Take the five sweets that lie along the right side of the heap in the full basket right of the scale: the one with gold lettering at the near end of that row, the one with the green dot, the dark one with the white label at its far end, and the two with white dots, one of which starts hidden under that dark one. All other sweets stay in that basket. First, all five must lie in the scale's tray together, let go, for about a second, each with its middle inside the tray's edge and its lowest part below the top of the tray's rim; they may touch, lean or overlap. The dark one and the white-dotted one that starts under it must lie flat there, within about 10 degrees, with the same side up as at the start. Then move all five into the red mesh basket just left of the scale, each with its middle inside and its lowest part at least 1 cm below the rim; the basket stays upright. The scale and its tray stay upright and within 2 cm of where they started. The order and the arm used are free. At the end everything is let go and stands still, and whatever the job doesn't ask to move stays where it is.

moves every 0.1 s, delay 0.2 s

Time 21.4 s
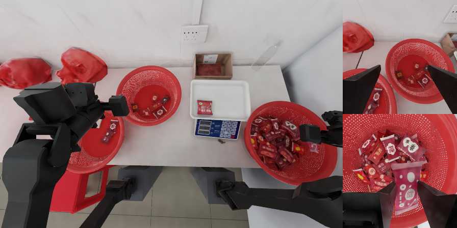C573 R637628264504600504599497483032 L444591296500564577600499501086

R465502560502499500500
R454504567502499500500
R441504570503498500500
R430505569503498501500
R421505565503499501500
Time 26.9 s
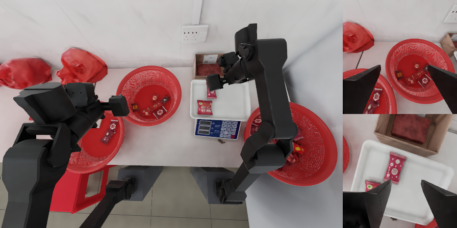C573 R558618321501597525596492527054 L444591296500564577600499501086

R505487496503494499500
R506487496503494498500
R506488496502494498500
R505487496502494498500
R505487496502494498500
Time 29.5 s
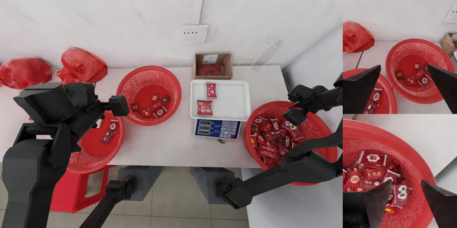C573 R639636289505600506575492565054 L444591296500564577600499501086

R523513473496496501500
R514507484498497501500
R506502493
R501501498
hold
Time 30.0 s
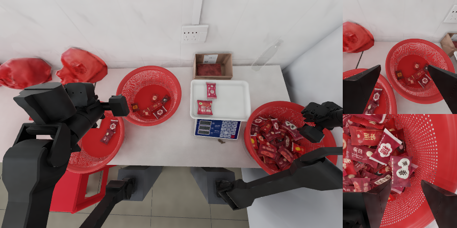C573 R649641277503600501572497570054 L444591296500564577600499501086

hold
hold
hold
R500504498
R499510496499502501500
R499513496
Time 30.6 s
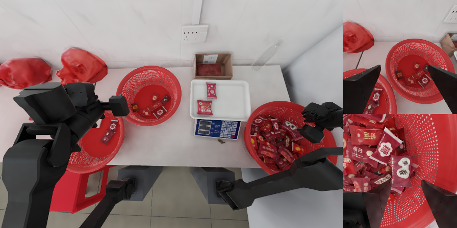C573 R649642277503600501572497570054 L444591296500564577600499501086

R500512495499502501500
R500512497
R499513497499501501500
R500513498
R500513499
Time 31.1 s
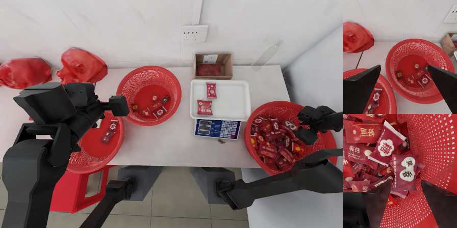C573 R648648275501600500574500568054 L444591296500564577600499501086

R501512500
R500510500
R500505500
R501503500
R501501500500500500475
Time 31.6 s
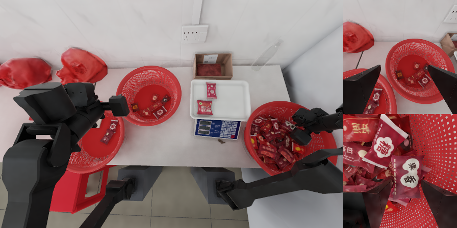C573 R648653274500600499574500568054 L444591296500564577600499501086

R500501500500500500475
R500501499500500500488
R500501499500500500494
R500500500500500500494
R500500500500500500494
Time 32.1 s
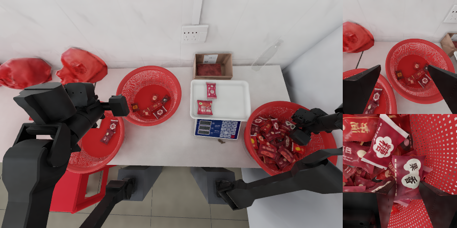C573 R648653274501600500574500567036 L444591296500564577600499501086

R500495500500500500504
R500489500
R499485501
R498486500
R497487500501504500500
R497485501502507500500
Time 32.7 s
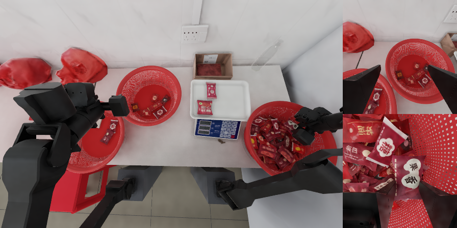C573 R648649274500600499574500567036 L444591296500564577600499501086

R496486501502509500500
R494486502501509499500
R494487502501508500500
R495486502502508499500
R495486501502508499500
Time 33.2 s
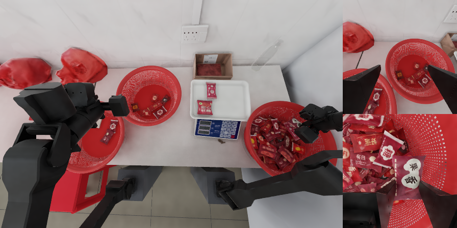C573 R646642276502600501583498556036 L444591296500564577600499501086

R494486501501508499500
R494487501501509500500
R495486501501509500500
R495486502502508499500
R494486502502508499500
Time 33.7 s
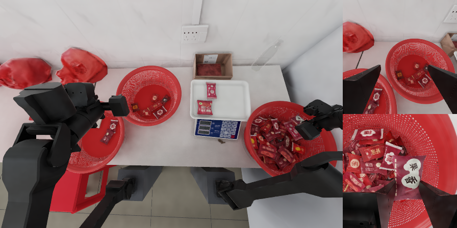C573 R643635276503600502590496544036 L444591296500564577600499501086

R494486501501508500500
R494486501501508500500
R495486502502508499500
R495487502502509499500
R497491501501505499500
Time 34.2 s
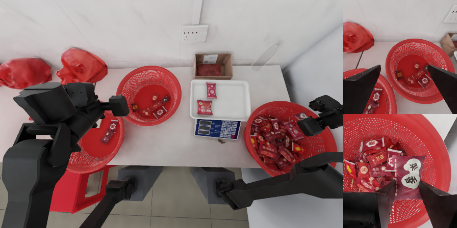C573 R641628277504600504595495531036 L444591296500564577600499501086

R499497500
hold
hold
hold
hold
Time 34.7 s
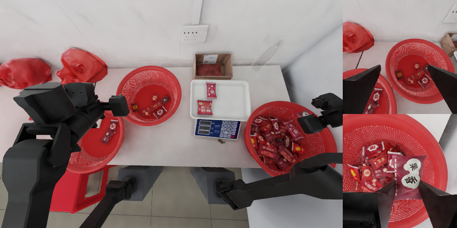C573 R640626277505600504596494526036 L444591296500564577600499501086

R497500502
R491501508500502501500
R479502517500503502500
R468503525501504502500
R458504529501504502500
R450505532501505502500
R442506531500506503500
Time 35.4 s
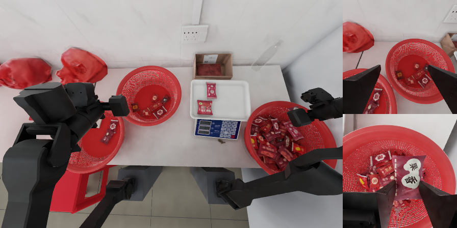C573 R628628286504600503598495522036 L444591296500564577600499501086

R436506529500507503500
R431507525500507503500
R428508520499507502500
R429508514499507502500
R431507509499507502500
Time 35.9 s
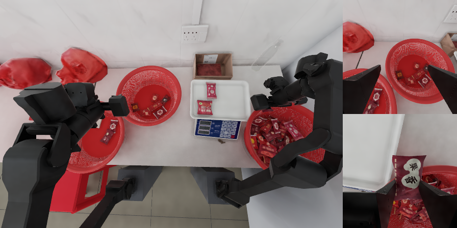C573 R596631299502600502599498510036 L444591296500564577600499501086

R436507503499507502500
R441507499499506502500
R450506495499506501500
R460506494499505501500
R470504495499503501500
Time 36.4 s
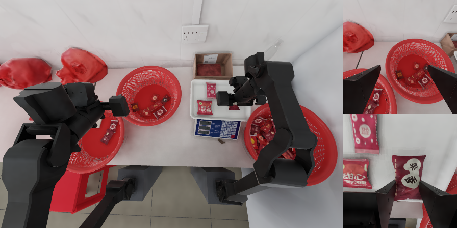C573 R563635300501600499600499498036 L444591296500564577600499501086

R483502497
R493500499
hold
hold
hold
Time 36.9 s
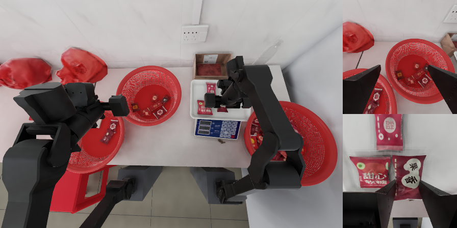C573 R557635299501600498600499496036 L444591296500564577600499501086

hold
R499504500501501500500
R499509499500502500500
R499512500
R500512500
R500511500
R500509500
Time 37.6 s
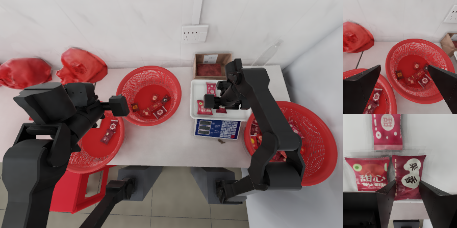C573 R557639299501600499600499495036 L444591296500564577600499501086

R499506500
R499504500
R500501500500501500520
R500501500500500500520
R500501499500500500513
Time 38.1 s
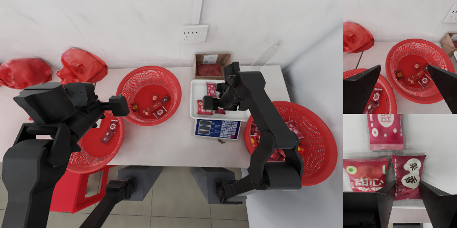C573 R557642298501600499600499495043 L444591296500564577600499501086

hold
R500495500
R499488500
R500486500
R501486500
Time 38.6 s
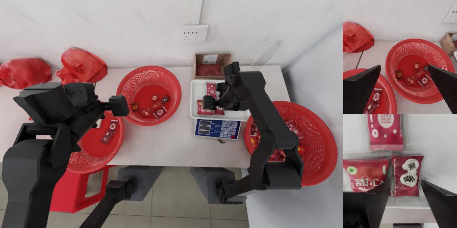C573 R556639299501600499600499495055 L444591296500564577600499501086

R503487499500499500500
R504487499501497499500
R505487499501496498500
R506486499502496498500
R506487498502496498500
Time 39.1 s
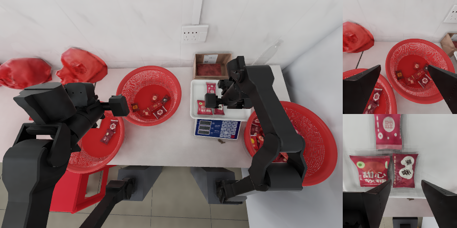C573 R558633298502600499600498498055 L444591296500564577600499501086

R506487498502496498500
R506487499502496498500
R506487499501497498500
R505487499501497498500
R506487498501496498500
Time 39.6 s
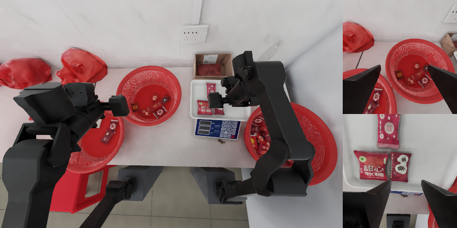C573 R560627298505600502600495504055 L444591296500564577600499501086

R506488498501496498500
R506487498502496498500
R506487499502496498500
R506487499502496498500
R505487499501497498500
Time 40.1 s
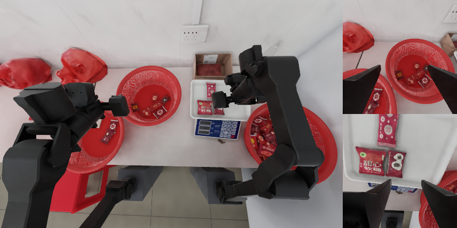C573 R563620297507600505599492511055 L444591296500564577600499501086

R505487498501497498500
R503492499
R502498500
hold
hold
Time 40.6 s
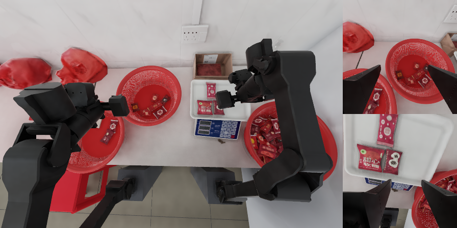C573 R565616297509599507598490515055 L444591296500564577600499501086

R504501501
R515504503500499500500
R531510505499498499500
R547514506499497499500
R560518503499498498500
R571521498499497498500
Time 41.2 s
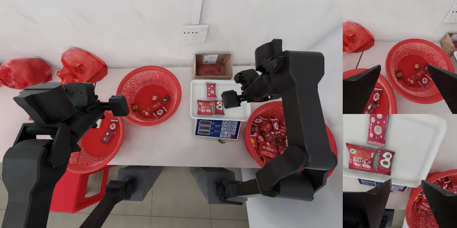C573 R576619298510599506598489517055 L444591296500564577600499501086

R580524491498496498500
R585526482498496498500
R586527473498497498500
R584527465498497498500
R579527458498496498500
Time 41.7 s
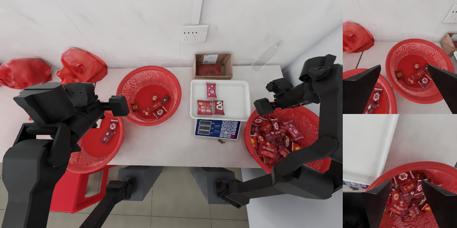C573 R616631292511599505597488523055 L444591296500564577600499501086

R569525454498496498500
R558522454498497499500
R546518458498497499500
R533514467
R519508480
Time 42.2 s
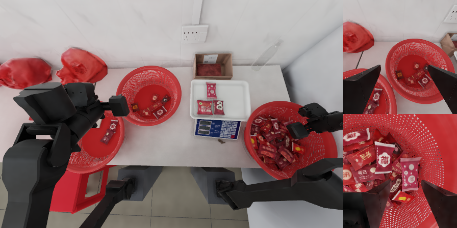C573 R648643270512599503595488528055 L444591296500564577600499501086

R507504492
R501502499
hold
hold
hold
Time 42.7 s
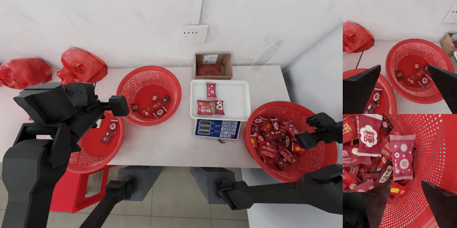C573 R653645265512599503595488529055 L444591296500564577600499501086

hold
R499505500499499500500
R498512499499498501500
R499514498499497501500
R499514499
R500514500
R502514501
R502511501
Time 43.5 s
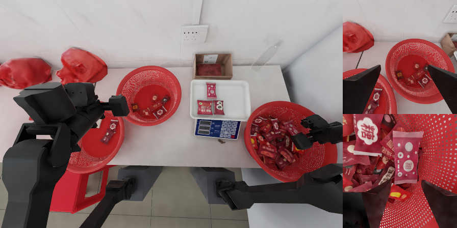C573 R652651264511599502594489532055 L444591296500564577600499501086

R501509500
R500505500
R500503500
R501501499500500500472
R500500500500500500472
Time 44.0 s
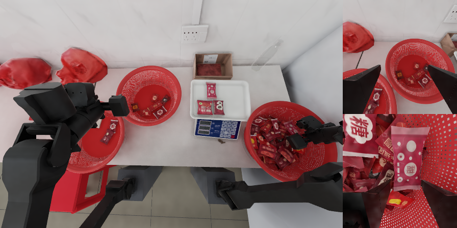C573 R653655265511599502594489532055 L444591296500564577600499501086

R500500500500500500485
R500500500500500500495
R500500500500500500495
R500500500500500500495
R499495500500500500505
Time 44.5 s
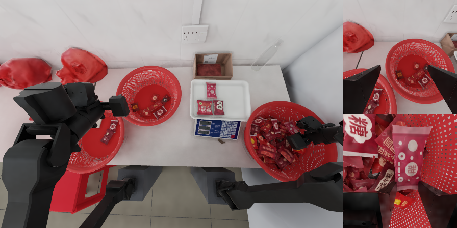C573 R653655264511599502594489532033 L444591296500564577600499501086

R498489500
R499485499
R498485500
R496485500500502500500
R495486501500504501500
R494486501500506502500
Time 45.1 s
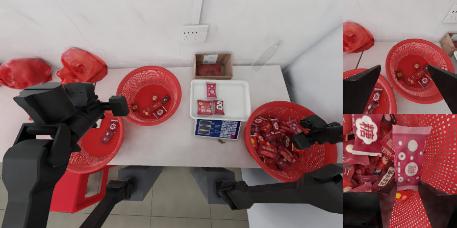C573 R651648265510599502595490531033 L444591296500564577600499501086

R494487502500506502500
R493487502500505502500
R493487502500505502500
R493487501500505502500
R493487502500506501500
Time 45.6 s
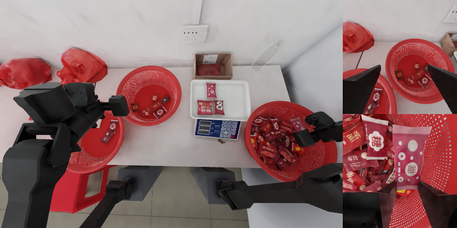C573 R649643265507600500597493523033 L444591296500564577600499501086

R494486502500505501500
R494486502501505502500
R493487501500505502500
R493487501500506502500
R496493501500504501500
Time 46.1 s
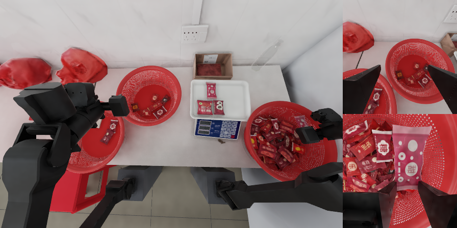C573 R645635266504600500599496512033 L444591296500564577600499501086

R498497501
hold
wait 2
R496500504
R485499514
R469497527
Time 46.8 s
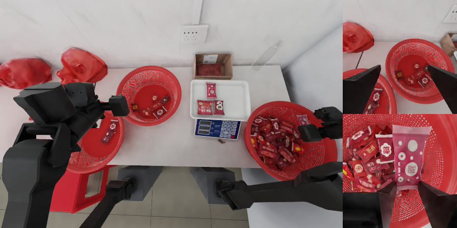C573 R643634268504600499599496510033 L444591296500564577600499501086

R452495536501501501500
R438495540
R429494540501502501500
R422495535500502502500
R421496527500503502500
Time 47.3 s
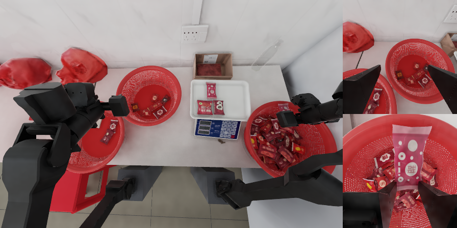C573 R619632284504600500600497509033 L444591296500564577600499501086

R422496518
R429496511501502501500
R440497505
R456498501500502500500
R473499500
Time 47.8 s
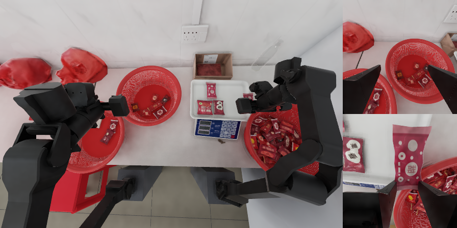C573 R582630292503600500600497505033 L444591296500564577600499501086

R490499499
hold
hold
hold
hold
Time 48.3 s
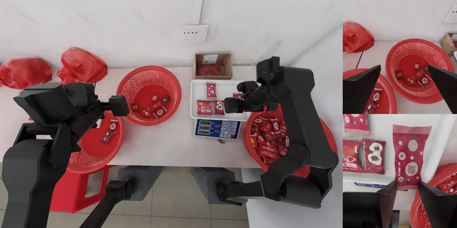C573 R576629292503600499600497504033 L444591296500564577600499501086

R499505501500502501500
R496511501500503502500
R494513502500504502500
R494513502500504502500
R496513502500504502500
R496514502500503502500
R498514501
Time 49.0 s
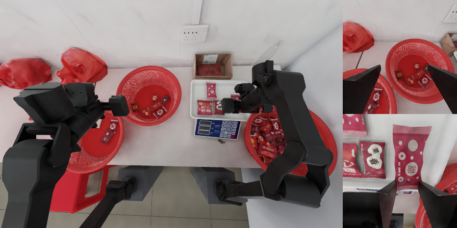C573 R574635293501600499600499498033 L444591296500564577600499501086

R499514500
R499512500
R500509501
R499505500
R499504499
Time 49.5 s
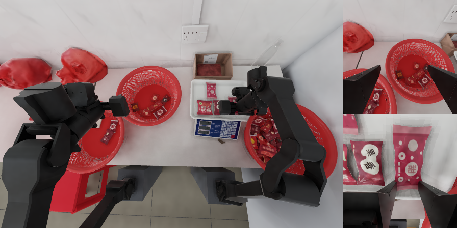C573 R573641293500600499600499497033 L444591296500564577600499501086

R500501500500501500523
R500501500500501500523
R500500500500500500514
hold
R500495500
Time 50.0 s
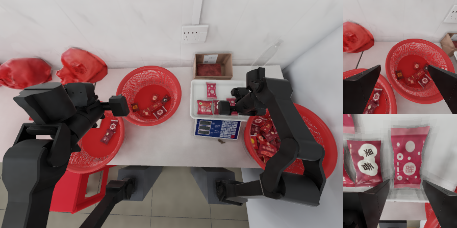C573 R573642293500600499600500496055 L444591296500564577600499501086

R499489501
R500487500
R501487500
R502488499500496501500
R502487498499492501500
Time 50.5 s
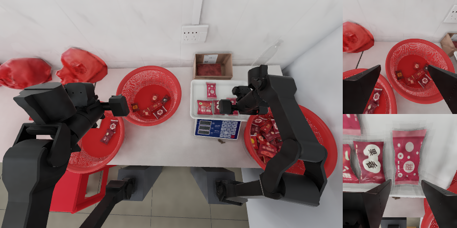C573 R573637293500600499600500497055 L444591296500564577600499501086

R503488497499489502500
R503488498500489502500
R504488497500489502500
R504488497499489502500
R504489497499488502500
